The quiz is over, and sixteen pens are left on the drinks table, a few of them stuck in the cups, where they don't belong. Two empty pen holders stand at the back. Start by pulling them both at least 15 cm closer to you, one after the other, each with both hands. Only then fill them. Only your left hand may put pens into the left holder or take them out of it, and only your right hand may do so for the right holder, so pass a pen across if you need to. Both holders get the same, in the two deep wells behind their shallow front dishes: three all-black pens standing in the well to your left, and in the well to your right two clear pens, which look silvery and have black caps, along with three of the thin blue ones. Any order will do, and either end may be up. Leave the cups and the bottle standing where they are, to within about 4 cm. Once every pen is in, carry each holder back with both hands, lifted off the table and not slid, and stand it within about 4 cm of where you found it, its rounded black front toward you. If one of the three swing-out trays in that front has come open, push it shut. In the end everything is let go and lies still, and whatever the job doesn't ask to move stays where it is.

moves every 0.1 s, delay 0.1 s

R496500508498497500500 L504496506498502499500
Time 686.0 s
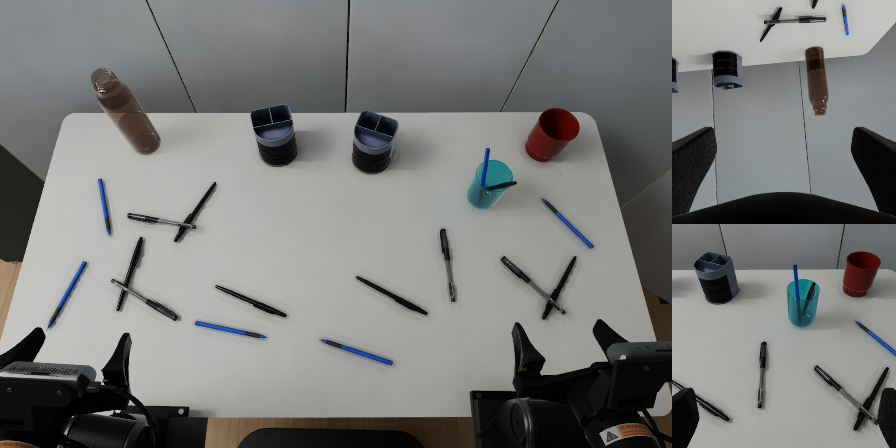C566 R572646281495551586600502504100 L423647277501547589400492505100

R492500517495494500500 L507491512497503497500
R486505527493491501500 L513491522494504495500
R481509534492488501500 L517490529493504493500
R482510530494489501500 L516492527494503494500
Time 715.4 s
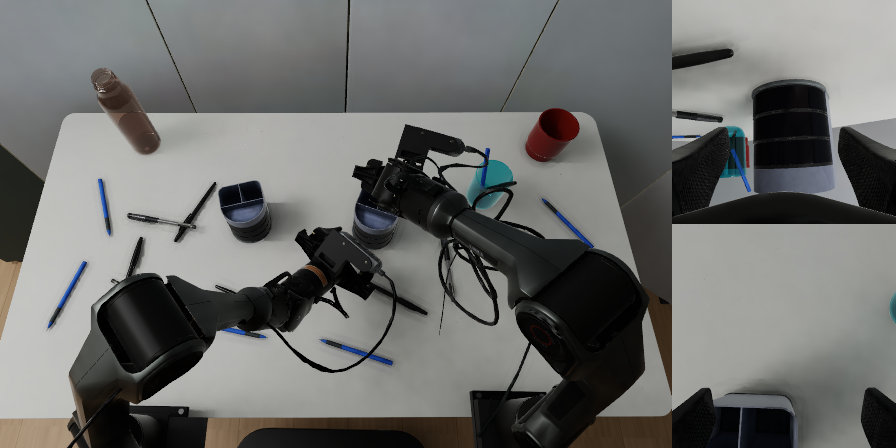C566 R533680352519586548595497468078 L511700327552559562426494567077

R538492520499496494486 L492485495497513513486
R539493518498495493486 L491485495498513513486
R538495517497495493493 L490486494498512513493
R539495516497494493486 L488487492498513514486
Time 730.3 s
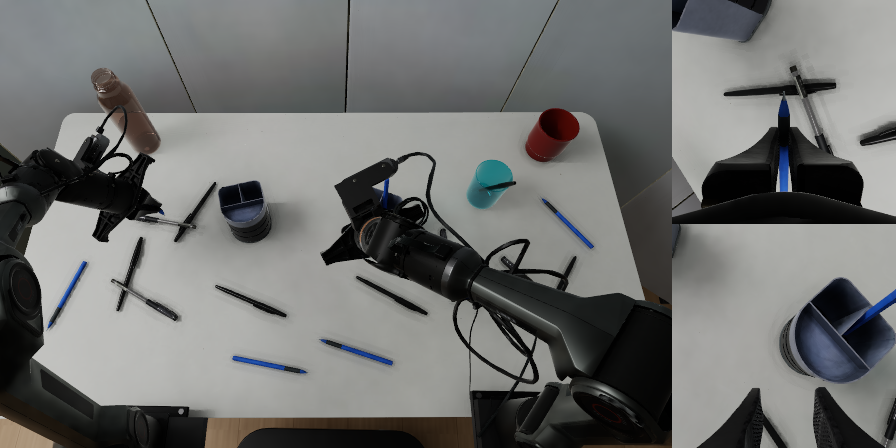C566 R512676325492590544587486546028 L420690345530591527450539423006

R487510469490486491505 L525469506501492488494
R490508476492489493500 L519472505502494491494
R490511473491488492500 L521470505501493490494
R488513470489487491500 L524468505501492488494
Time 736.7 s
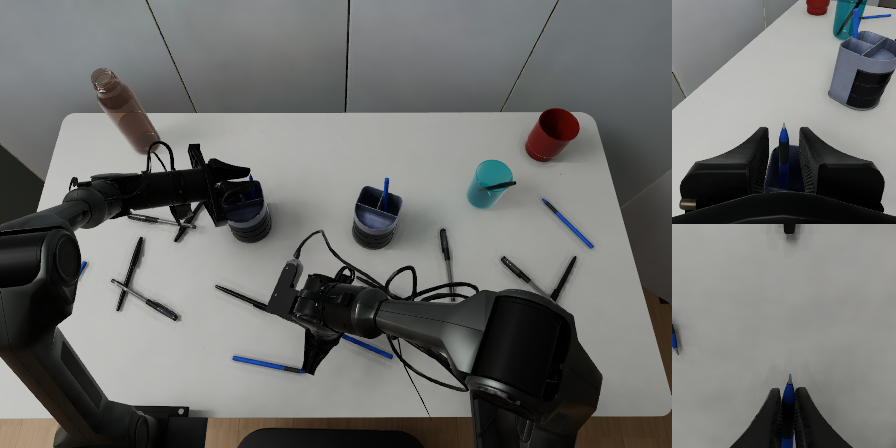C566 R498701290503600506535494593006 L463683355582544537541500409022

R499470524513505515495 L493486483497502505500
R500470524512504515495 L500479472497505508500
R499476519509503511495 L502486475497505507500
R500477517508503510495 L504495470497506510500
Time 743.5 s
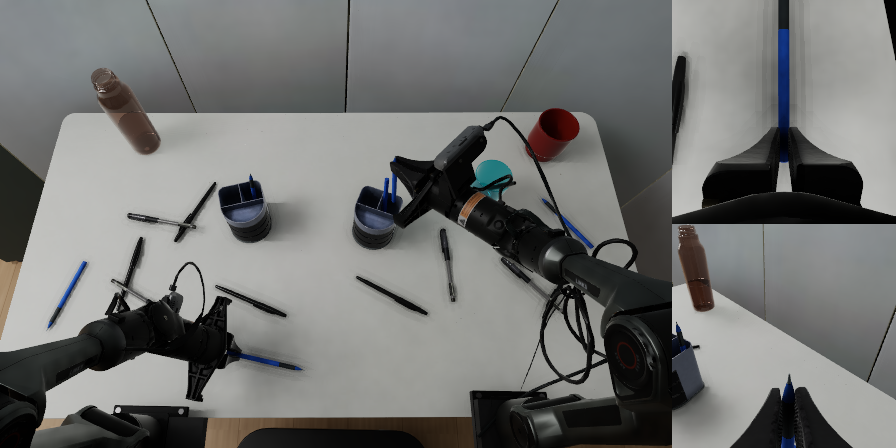C566 R525661349433529568571497570006 L458707281532595501479508403006

R505535500 L497486521516506500495
R505534500 L496487521516507501495
R505528500 L496488520515507501495
R505523500 L496488520515507501495
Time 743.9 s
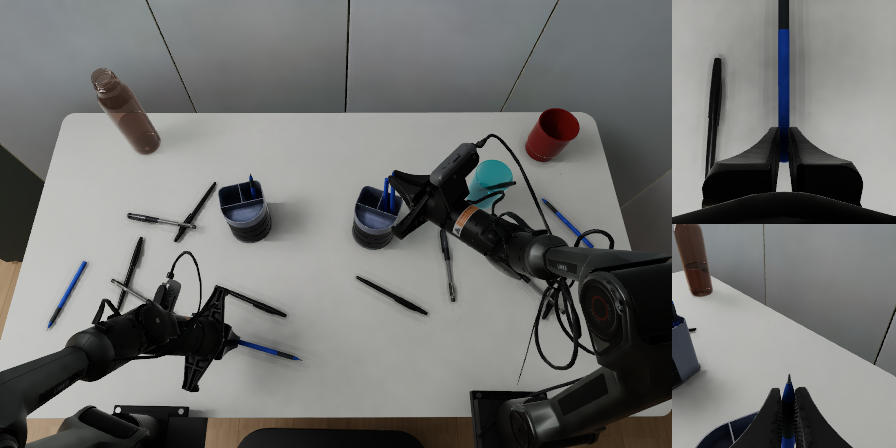C566 R525671349433529568571498571006 L458704287533594513472522406006

R505515500 L496488520515507502495
R504510500 L496487520516506502495
R504506500500502502519 L496486520516506502495
R504504500500502502519 L497486520515506503495
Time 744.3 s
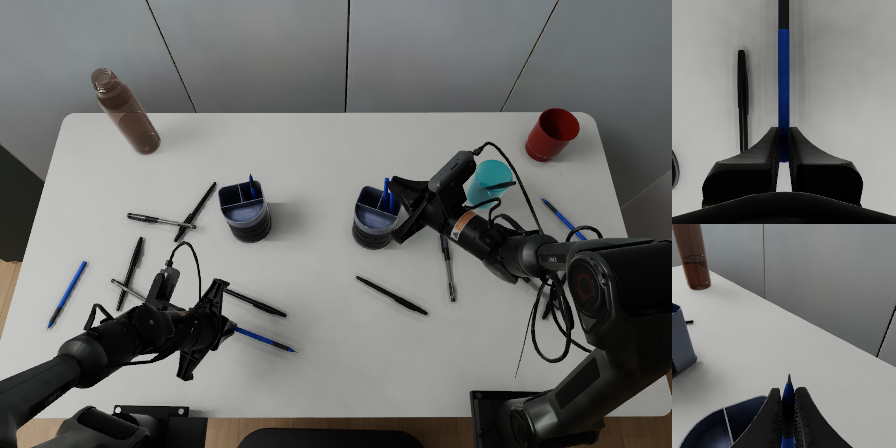C566 R525676349433529568571497571008 L456701292532592524464535414006

R508496496499502502513 L497485521515506503495
R512489491498502501500 L497485521515506503495
R523482490500506497500 L498484521516507504495
R532480491501510492500 L498483521515507504495
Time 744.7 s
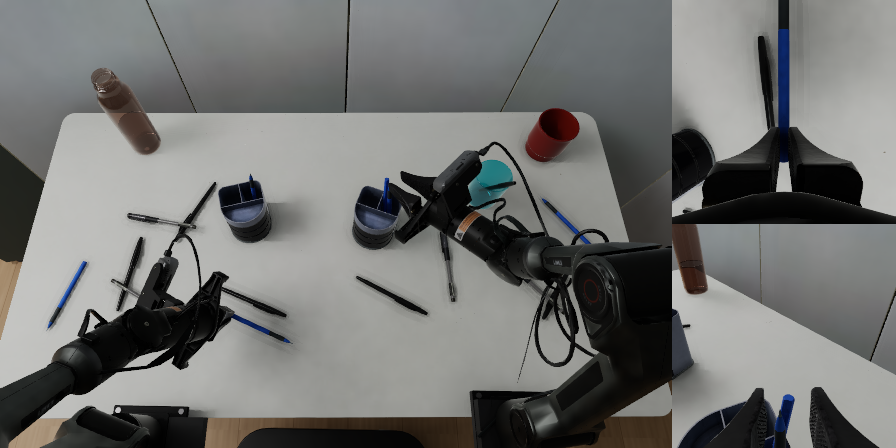C566 R528672348434527570572496569023 L455698297531589535456545422006

R526489494500508493500 L498486516511504503495
R531495498500510490500 L499486515511504503495
R538497502501513488500 L500483518513505504495
R530500501501511490500 L500485515511505503495
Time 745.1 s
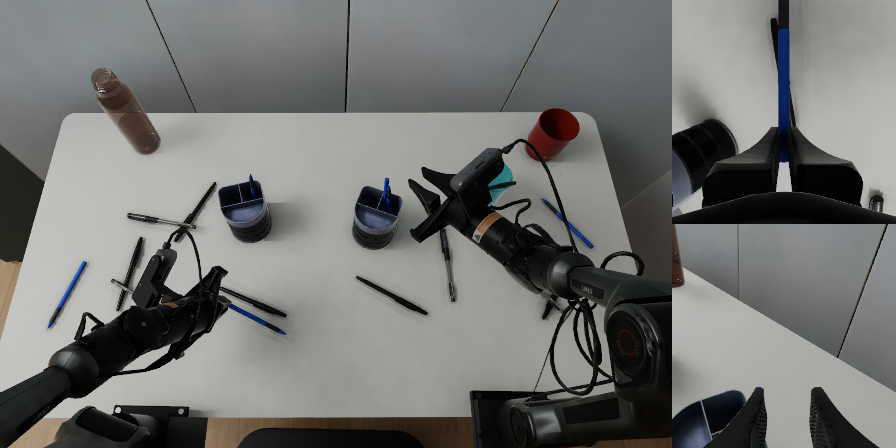C566 R536666347443531576576486563023 L454696301529586542451551430006

R534502502500513490505 L501484516511505503495
R540502503499515488505 L501482518512505504495
R534503502499512490500 L501483517511504503495
R537505502498513490500 L501482517512504503495
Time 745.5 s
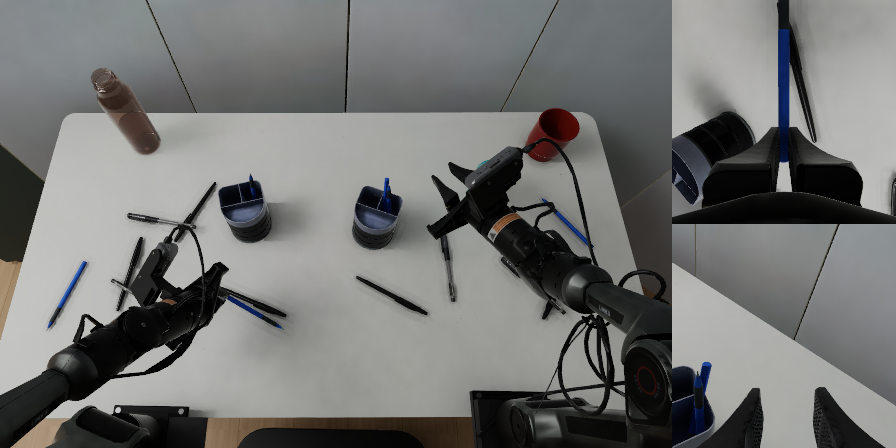C566 R546665348457536583581474553028 L453694304527583548445554437006

R541506502497514489500 L501481518512506504495
R537506501497512491500 L502482516511505504495
R540507500495513491505 L502481517511505504495
R543507500495513490505 L502480518512505504495
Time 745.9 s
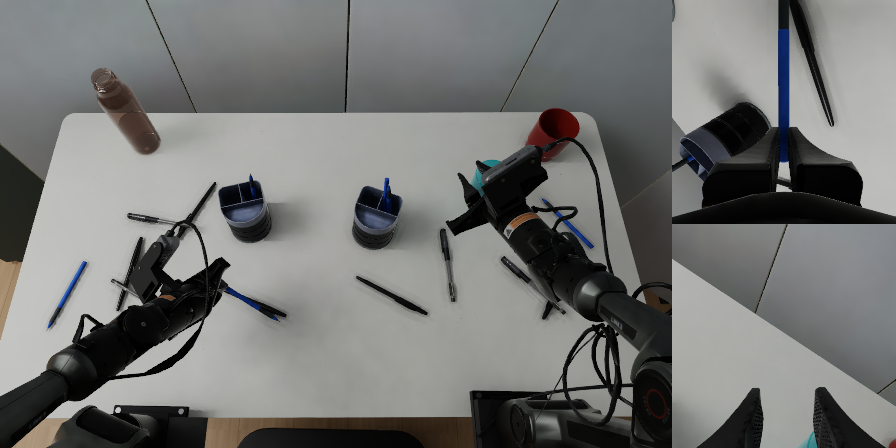C566 R558666349473541587583464543029 L453691307525580554439556445006

R538506500495512491500 L502480517511505504495
R540506499494512491500 L502479517512505505495
R543507498493513490500 L502479517512506505495
R540507498493512491500 L502479516511505505495
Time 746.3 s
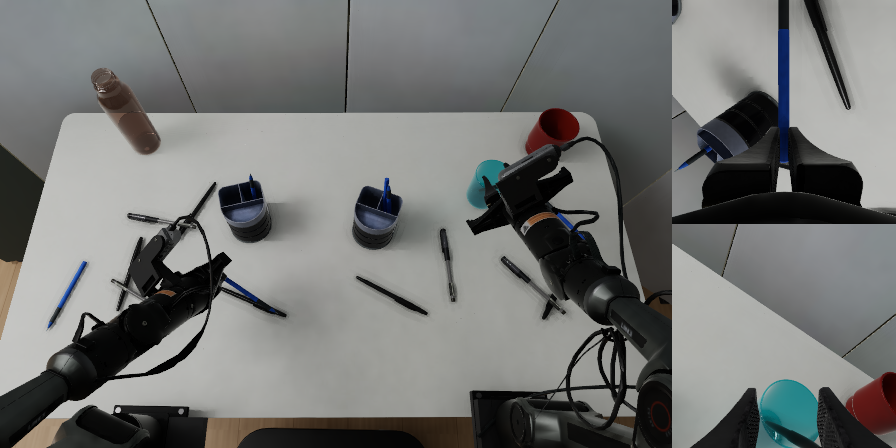C566 R570667349488549587583456536032 L453688311524577559434557452006

R541509496491512492500 L503478516511505505495
R543510495490512492500 L503477516512505506495
R540510495490511493500 L503478516511505506495
R540512493488510494500 L503478516511504506495
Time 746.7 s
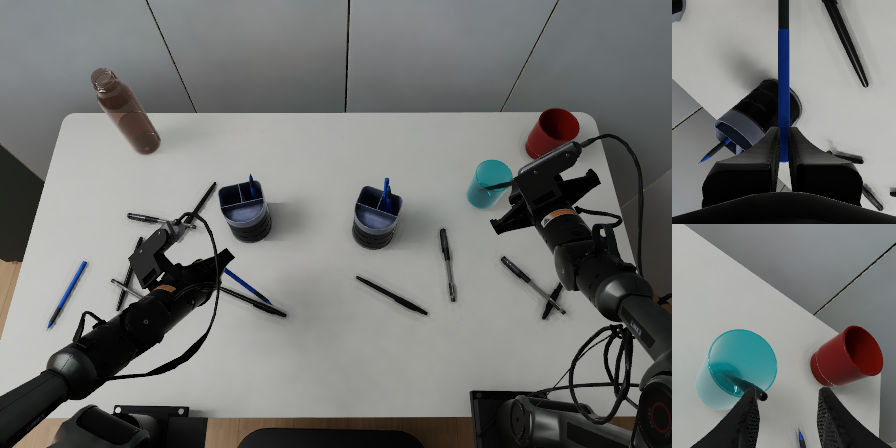C566 R582670348504557582581450530032 L453685314522573564427556461006

R541514491487510495500 L503477516511504506495
R537515491487509496500 L503478515510504505495
R537520489485507497500 L503477516510504506495
R538522488482507498500 L504476516510504506495
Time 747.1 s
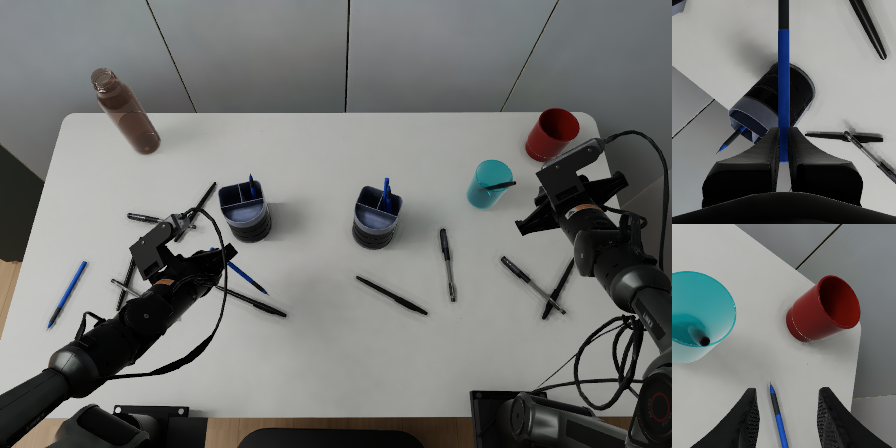C566 R595672346516566574580448530032 L453682318520569569421554469006

R533521489484506500500 L504478514510504506495
R532523488483504502500 L504477515510504506495
R533525487481503504500 L505476516510504507495
R527522488484502504500 L505478514509504506495
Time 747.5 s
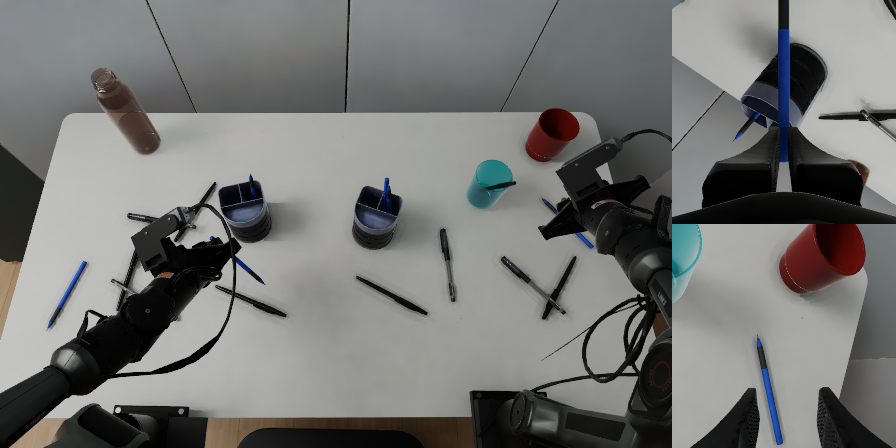C566 R606678343521577560580452535032 L453678321518565574416550477006

R526525488484501507500 L505478514509504507495
R528529488483499510500 L506478515509504508495
R522524490486499509500 L506480513508504507495
R520526490487497512500 L506479513508504507495
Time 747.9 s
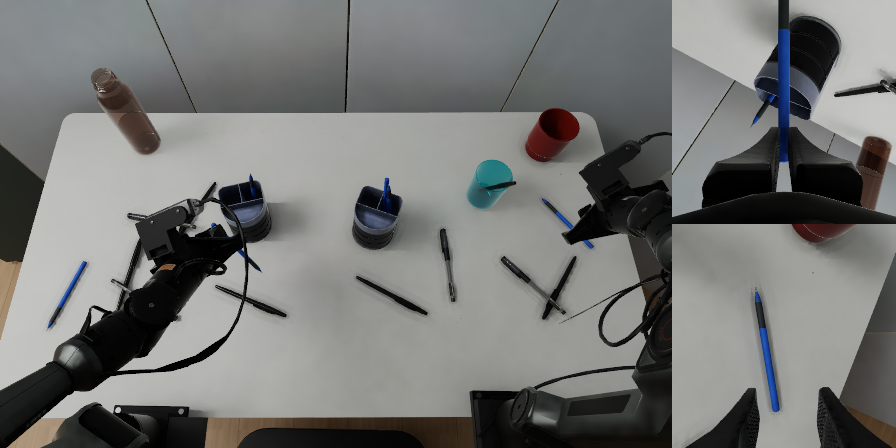C566 R616684340516588545582463543032 L455673325517561578411544485006

R522530490487496515500 L507478514508504508495
R523536491487492518500 L509475517509505510495
R521539491489490521500 L510473517509505511495
R513539493493491519500 L511473517509505511495
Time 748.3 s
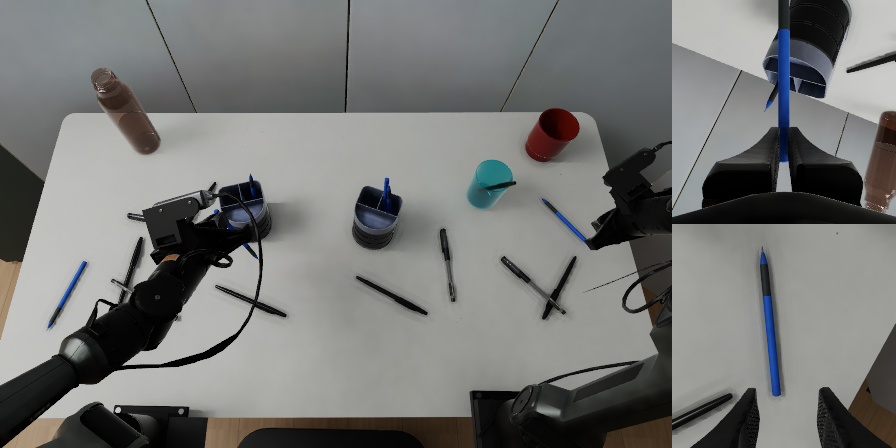C566 R624693338500594533583482552032 L456668329514556581407535492006

R507538495496492517500 L512472517509505511495
R500534497498496511500 L513472517509505512495
R496531499499498507500 L513472517509505512495
R496526500499501504500 L513473517508505512495
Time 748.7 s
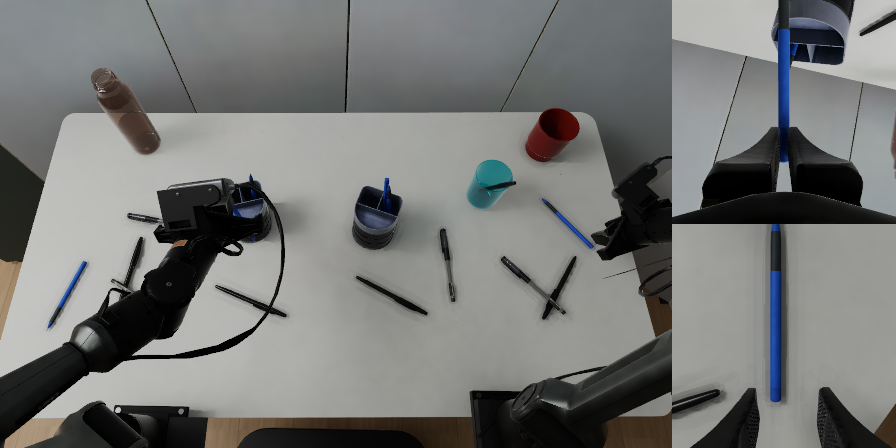C566 R628704337483594528580496560032 L460662334512551585402522500006

R498522500499502503500 L513474516507504510495
R499517500 L511479512506503507495
R498514500 L509481510505503506495
R498512500 L509483510505502505495
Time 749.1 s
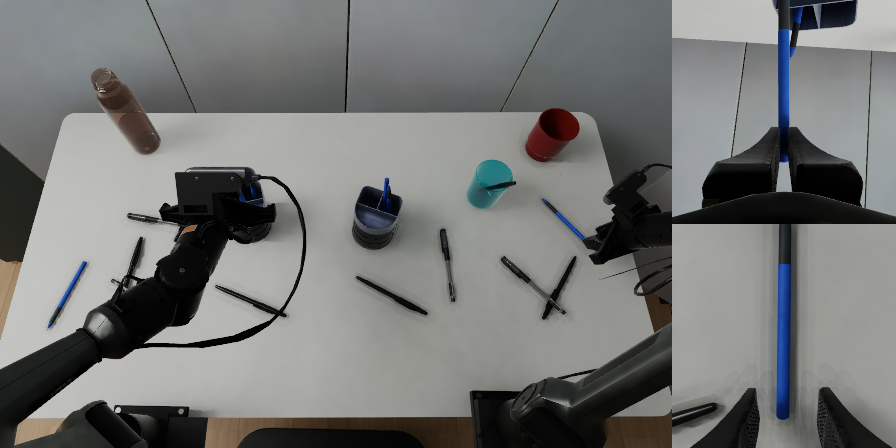C566 R627710337481594527579498561032 L463657338510548587401510506006

R498511500 L508484510505502504495
R498510499 L508485509504502503495
R498509498 L506487506503501502495
R498508498 L506488507504502502495
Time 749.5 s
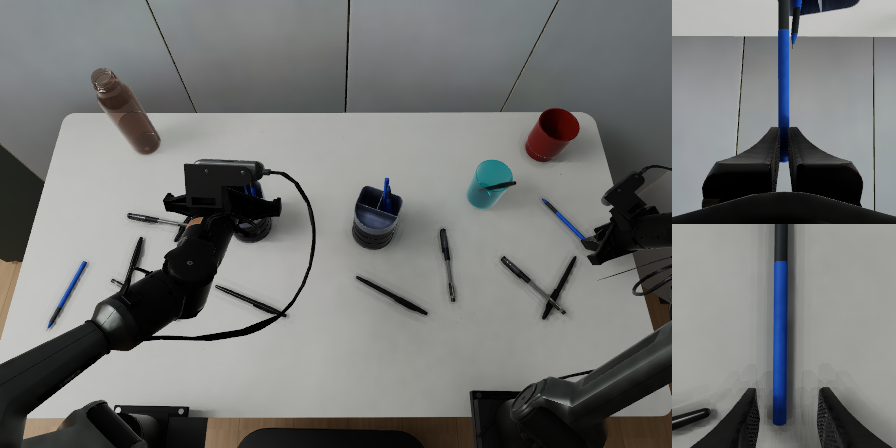C566 R627712337481594528580498560032 L465655340509546588400504508006

R497508498 L506490508503501502495
R497509498 L506490509503501501495
R497509498 L505489509504501501495
R497508498 L504489506503501500495
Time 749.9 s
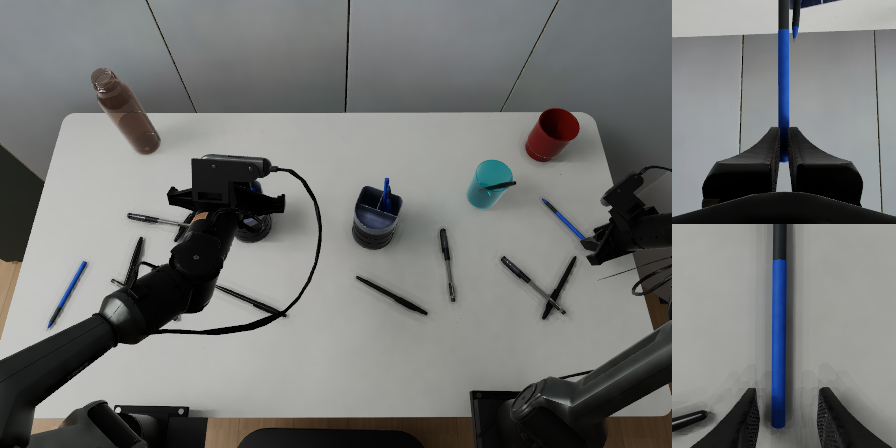C566 R627712337482594528580498560032 L466654342508546589400501509006

R497507497 L503489504503501500495
R497506497 L503489503503501499495
R497506497 L502490503
R497505497 L502490503
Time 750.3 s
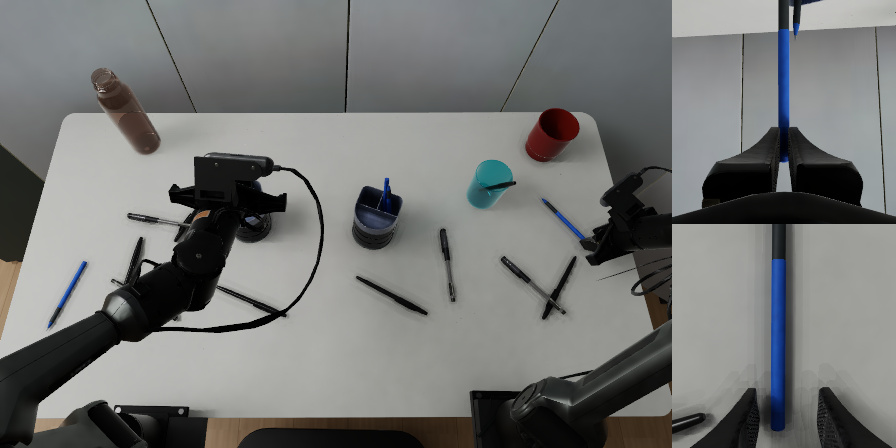C566 R627713337481594528580498560032 L466654343508545589400500509006

R498504498 L502491502
R499502499 L502494501
L501496500
L501497500
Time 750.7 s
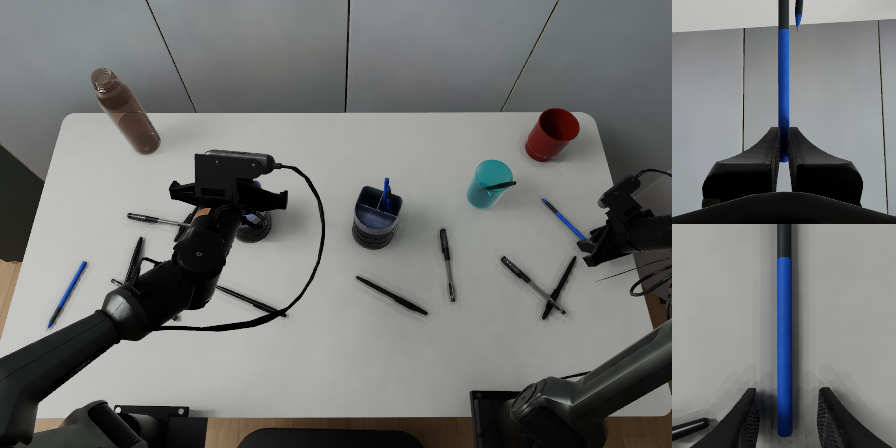C566 R627714337480594527580499559032 L467653343509544589401499510006

L501498500
L500498500
hold
hold
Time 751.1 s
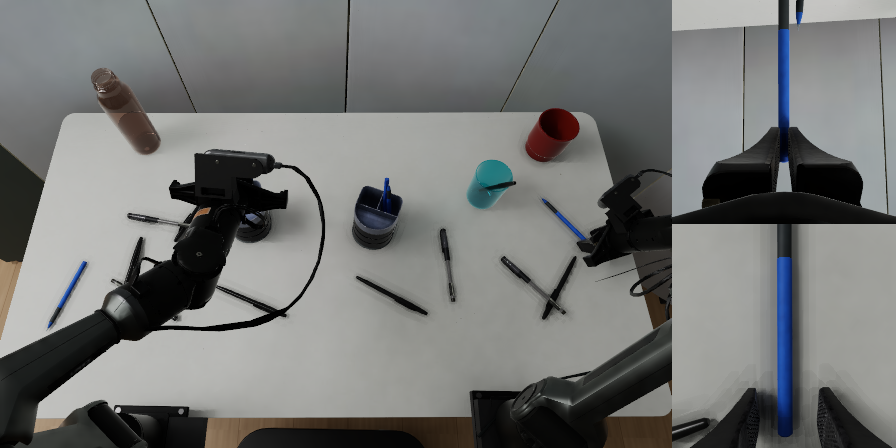C566 R627714337480594527580499559032 L467652344509543590401500510006

hold
hold
hold
R500500500500500500469 L499500505
R499500499500500500469 L497501510
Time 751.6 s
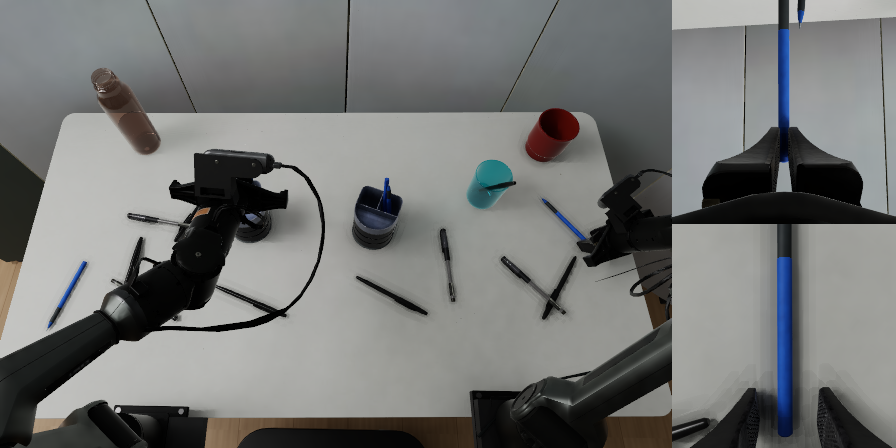C566 R627714337480594527580499559025 L467652344510543590401500510006

R499500499500500500482 L495502518
R499500499500500500495 L493505525
R499499499500500500495 L494508526
R499499499500500500495 L494509525
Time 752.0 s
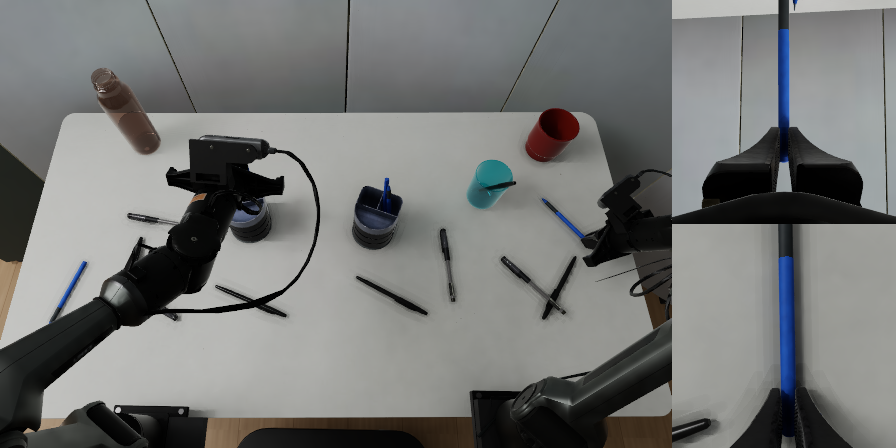C566 R626714337480594528581500559006 L465651349510542590401501510006

R499490499 L496511518
R499481499 L497513513
R493470503500505503495 L499517507
R485462505499509506495 L499520504
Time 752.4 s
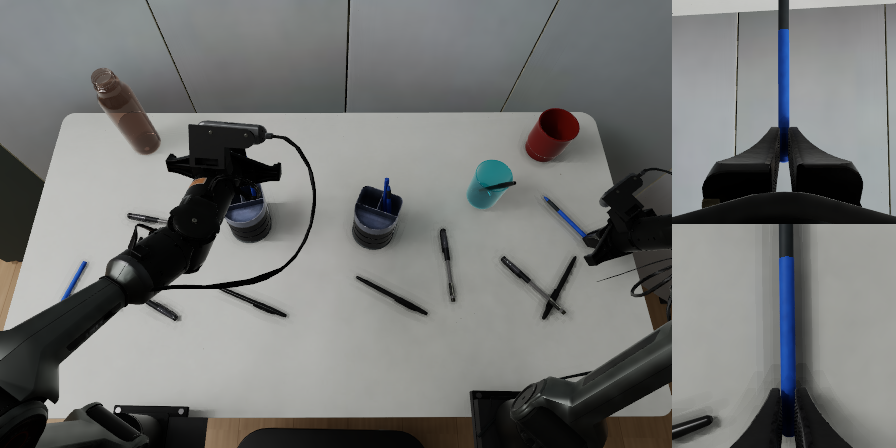C566 R627712337481594528581499558006 L464653355510542590401501511006

R486471504498507505495 L499517502
R481472505498509507495 L498524501
R476470506497512509495 L497529501
R481476505498510507495 L496526501
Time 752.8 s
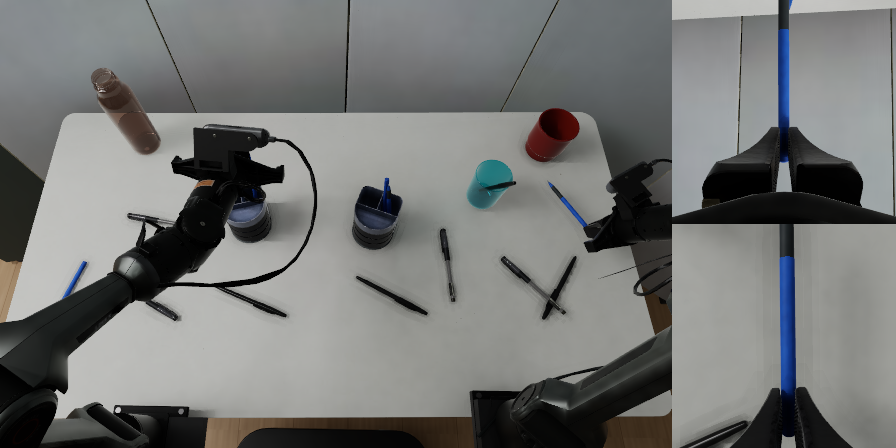C566 R622703339478593529587505548006 L465656356512542590401502512006

R476475505498512509495 L496529501
R472473505498513511495 L496533501
R477478504498510509495 L496528501
R474476504497512510495 L496528500
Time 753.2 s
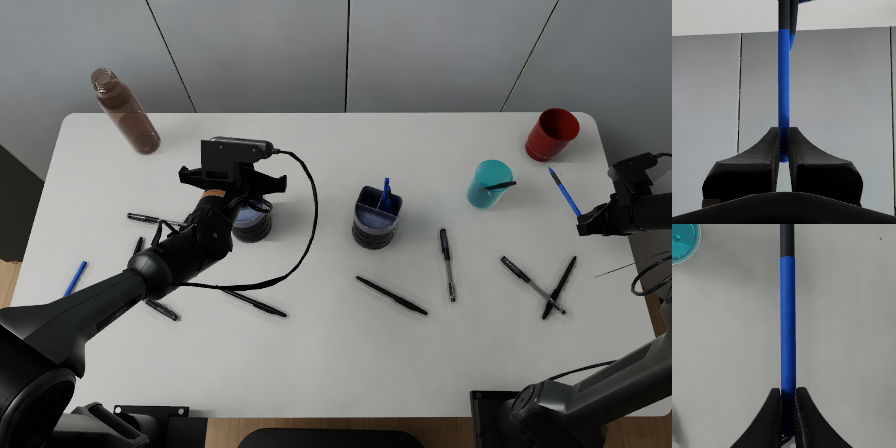C566 R615695341474592530593514535006 L465665356511543589401502512006

R470474503497514511495 L497529500
R476479502497511509495 L497524500
R473477502497512510495 L497522500
R469475502497513511495 L497520500
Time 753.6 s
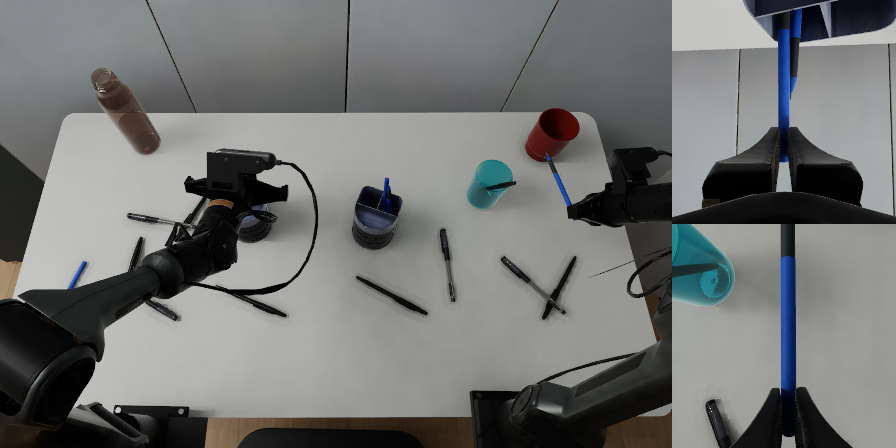C566 R608689342470590531595524521006 L465672356511544589401502511006

R475479501498510509495 L497516500
R472478500497511510495 L497513499
R469476499496512511495 L497510500
R475481499497509509495 L496508500
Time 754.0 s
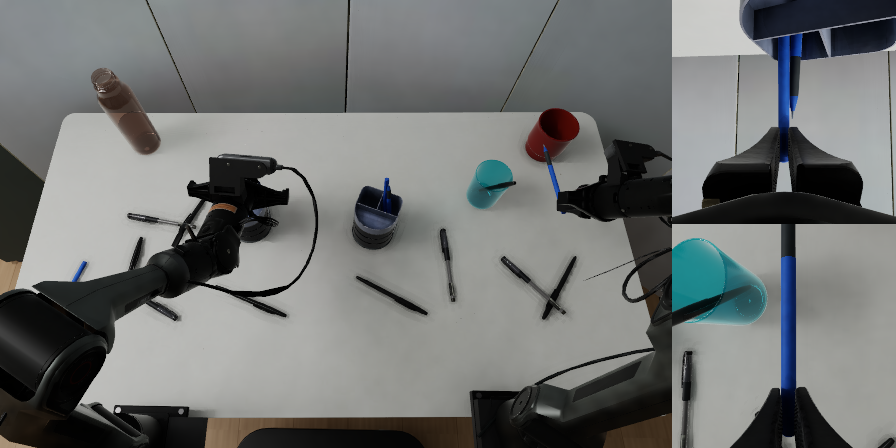C566 R600683342466588533594534507006 L465675356510544589401502511006

R472479499496511510495 L496507499500499502519
R468477498496512512495 L497506499500499502519
R461473496494515514495 L496497494500499502513
R459472495493516515495 L494489489
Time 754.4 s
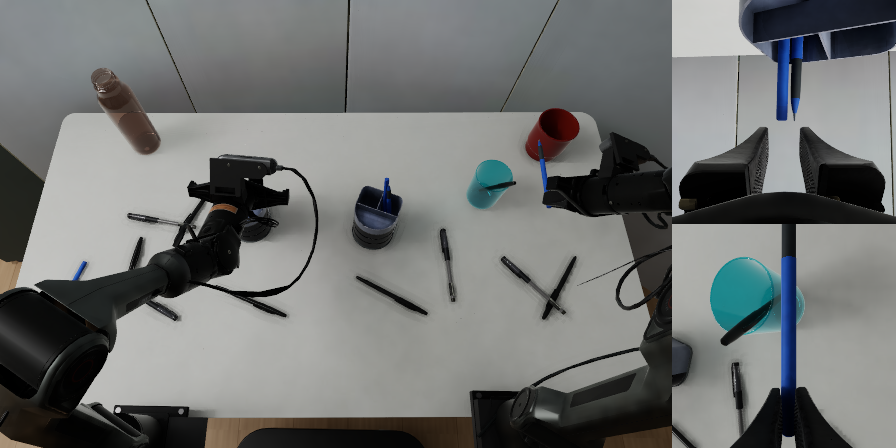C566 R591676342461585534589544492006 L465675356510543589401502511023

R459473494493515516495 L484482485496501501500
R460474493493515516495 L474479484492504500500
R462475492492514516495 L464487487488505502500
R463476491492514515495 L459496490486506504500
